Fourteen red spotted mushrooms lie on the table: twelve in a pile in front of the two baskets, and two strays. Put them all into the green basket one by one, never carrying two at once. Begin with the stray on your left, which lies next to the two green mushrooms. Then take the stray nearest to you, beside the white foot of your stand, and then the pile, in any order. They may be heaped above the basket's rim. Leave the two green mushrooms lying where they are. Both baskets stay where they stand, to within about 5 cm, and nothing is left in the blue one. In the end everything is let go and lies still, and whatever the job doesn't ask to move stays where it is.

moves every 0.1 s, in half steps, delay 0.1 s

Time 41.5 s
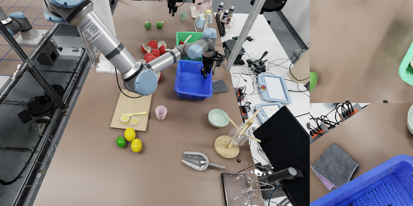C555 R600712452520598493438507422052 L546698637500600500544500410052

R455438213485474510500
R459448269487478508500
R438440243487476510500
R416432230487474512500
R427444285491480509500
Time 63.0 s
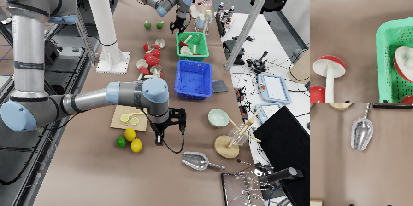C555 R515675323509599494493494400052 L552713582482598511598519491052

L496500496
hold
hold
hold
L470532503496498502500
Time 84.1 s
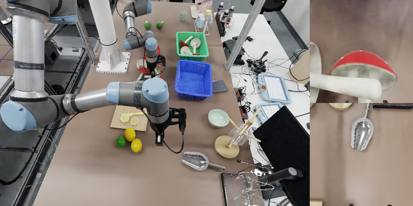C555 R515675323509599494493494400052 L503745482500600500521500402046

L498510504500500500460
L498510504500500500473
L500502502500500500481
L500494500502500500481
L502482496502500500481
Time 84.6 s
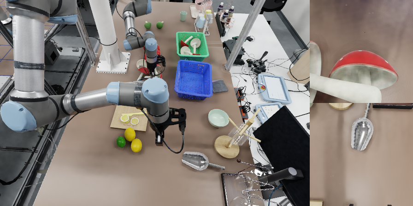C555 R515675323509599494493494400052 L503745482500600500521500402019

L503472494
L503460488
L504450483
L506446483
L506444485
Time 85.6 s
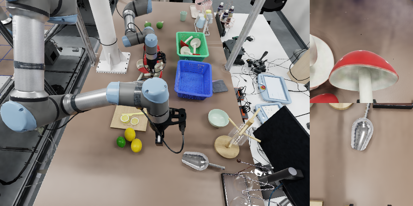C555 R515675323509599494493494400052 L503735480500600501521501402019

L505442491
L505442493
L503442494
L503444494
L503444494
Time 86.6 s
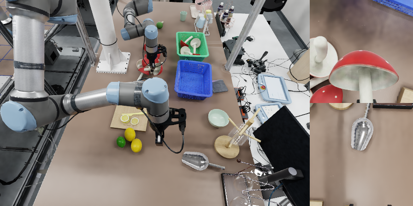C555 R515675323509599494493494400052 L503720479500600501521501402019

L504442498
L504454498
L504466498
L504478498
L504486498
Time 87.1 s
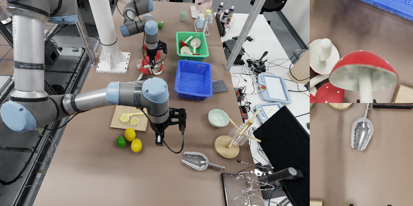C555 R515675323509599494493494400052 L503714479500600501521501402019

L502490498
L502494498
hold
hold
hold
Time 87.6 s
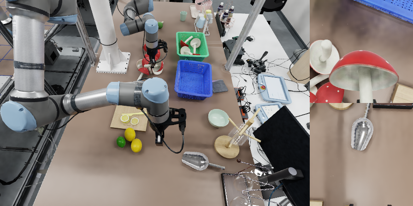C555 R515675323509599494493494400052 L504712478500600500521500402019

L500504500
L500504500
L500504500
L500504502
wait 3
L530496519500494502490
L612478566502478502490
L719448634504456500490
L706450625502458500490
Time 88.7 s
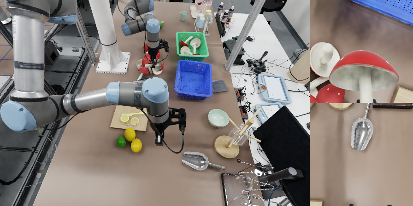C555 R515675323509599494493494400052 L508711481500600501524501403019

L772418680502442500490
L708432641500454500490
L745402683500442500490
L683422642500456500490
L694404665498450500490
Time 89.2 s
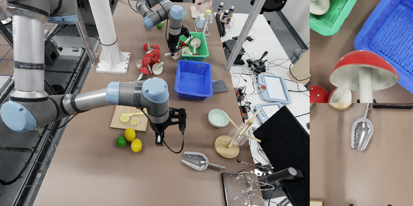C555 R515675323509599494493494400052 L543701503500600502548502412019

L641426623498462498490
L621432611496466498490
L579452575498478498490
L550468549498486500490
L528482529500492500490
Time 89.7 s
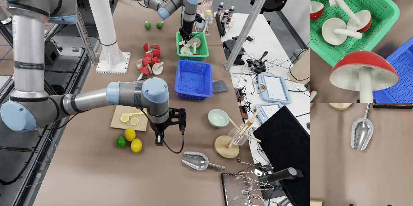C555 R515675323509599494493494400052 L565691522500600500564500423019

L514490515
L507494509
L503498506
L502498504
hold
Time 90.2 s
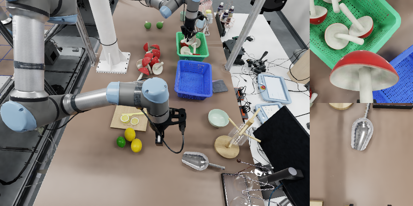C555 R515675323509599494493494400052 L567689524500600500566500425019

hold
L510510501500498500490
L538538512500492500490
L576576528500484500490
L617618553500476500490
L648650580500468500490
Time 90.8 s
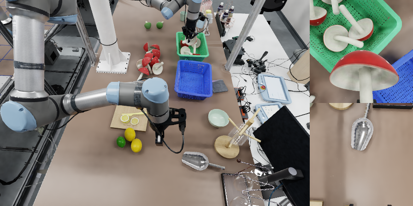C555 R515675323509599494493494400052 L571692526500600500568500427019

L661670608500464500490
L627636592500470500490
L619632603500470500490
L600618603500474500490
L581598589500478500490
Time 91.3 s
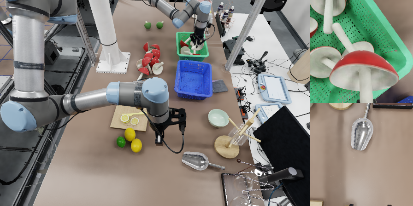C555 R515675323509599494493494400052 L592714539500600500579500439019

L558570566500484500490
L535544542500490500490
L519524524
L509512511
L503506506
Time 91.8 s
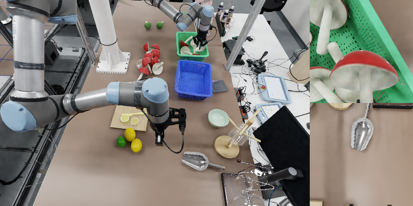C555 R515675323509599494493494400052 L600724548500600500584500445019

L500504502
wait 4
L502508500
L504514500
L506524497
L507528495
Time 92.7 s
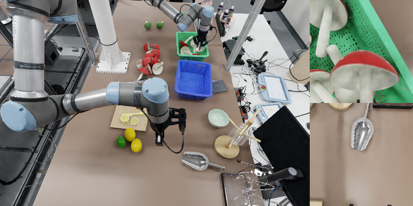C555 R515675323509599494493494400052 L601725549500600501584501446018

L505528491
L503530492
L501528492
L499528492
L497518492498502500533
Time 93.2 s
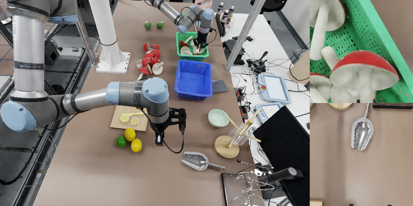C555 R515675323509599494493494400052 L602730549500600501584501446018

L497512492498502500533
L497504492498502500533
L497500492500502500533
L497490492500500500529
L497480492500500500514
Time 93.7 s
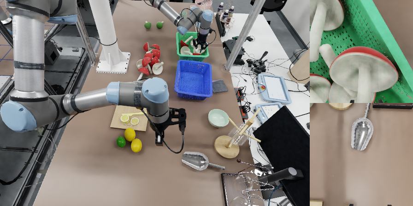C555 R515675323509599494493494400052 L602732549500600500584500446044

L495468491
L493460491
L491454493
L492454497
L485456494
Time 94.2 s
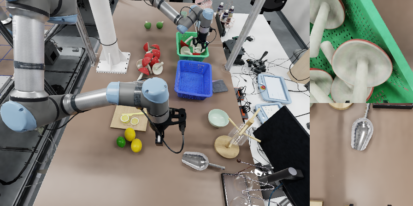C555 R515675323509599494493494400052 L601728548500600500584500446051

L479458490
L475460489
L472462487
L470466485
L466468484
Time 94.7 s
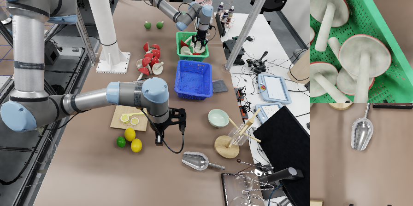C555 R515675323509599494493494400052 L598721546500600500584500446051

L464470482
L462472482
L462472482
L462474482
L461474480
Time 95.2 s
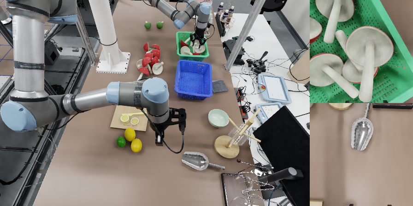C555 R515675323509599494493494400052 L593717544500600500584500446051

L464476482
L474482487
L483488492
L489494495
L494498499
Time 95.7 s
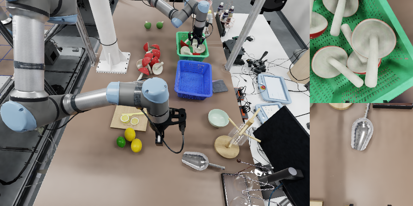C555 R515675323509599494493494400052 L589713541500600500584500446051

L496500498
hold
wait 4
L496502496500504500500
L482504486500514498500
L460510470502530496500
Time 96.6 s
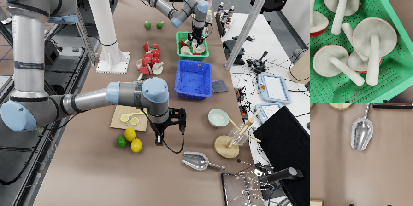C555 R515675323509599494493494400052 L588713541500600500584500445051

L434514451501548494500
L408518434501566492500
L380520419503584488500
L356520406502598486500
L337516398502610484500
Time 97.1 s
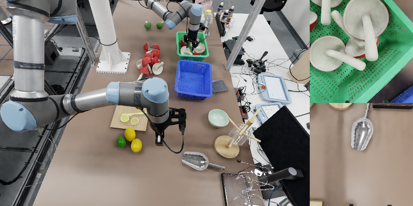C555 R515675323509599494493494400052 L577716533503600500567498425051

L321510396502618482500
L311502397502622480500
L303492402502624480500
L304482410501622478500
L309476419501616478500
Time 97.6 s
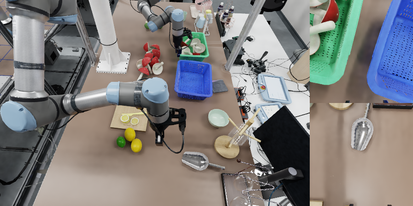C555 R515675323509599494493494400052 L551717518512599497512495401051

L321470430501608478500
L338466442502598480500
L360466454502584480500
L385468465502568484500
L417476475501550488500
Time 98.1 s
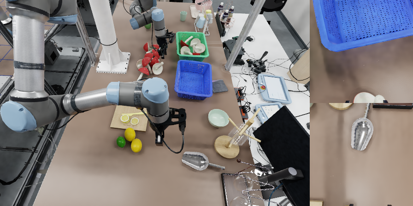C555 R515675323509599494493494400052 L525713508519598489458498409051

L448484484501532492500
L471490491500518496500
L485494496500510498500
L494496499
hold
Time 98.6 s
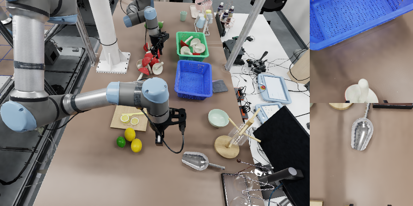C555 R515675323509599494493494400052 L517711505521597485443500418051

hold
hold
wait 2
L496512502
L494524505
L491534507
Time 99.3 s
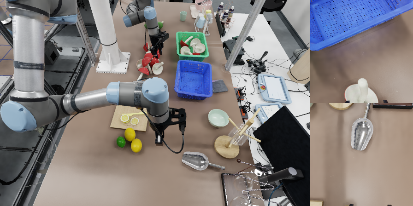C555 R515675323509599494493494400052 L516711505521597485442500418051

L493532505
L496536504
L498540502
L502544500
L502540498
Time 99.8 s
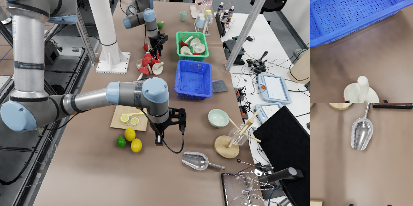C555 R515675323509599494493494400052 L515715506521597485442500419051

L506542497500498500500
L506544495
L507546495
L507540495
L507542495
